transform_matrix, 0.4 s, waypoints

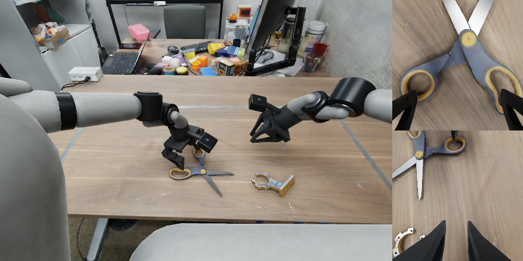R 454 -111 107, 9 58 -81, 99 -16 0, 23. L 433 85 34, -12 -22 -97, -85 53 -1, 89. Base. Camera 62 60 535, 70 0 -72, 1 -100 0
right matrix: 0.135 0.986 0.094 0.454 0.795 -0.165 0.584 -0.111 0.591 -0.004 -0.806 0.107; gripper: 0.023
left matrix: -0.513 -0.849 -0.124 0.433 -0.822 0.528 -0.216 0.085 0.249 -0.009 -0.969 0.034; gripper: 0.089
base: 0.000 0.000 0.000

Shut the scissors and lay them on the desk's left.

right matrix: 0.134 0.986 0.096 0.455 0.795 -0.165 0.583 -0.111 0.591 -0.002 -0.807 0.108; gripper: 0.024
left matrix: -0.557 -0.820 -0.133 0.426 -0.794 0.573 -0.203 0.083 0.243 -0.008 -0.970 0.029; gripper: 0.090
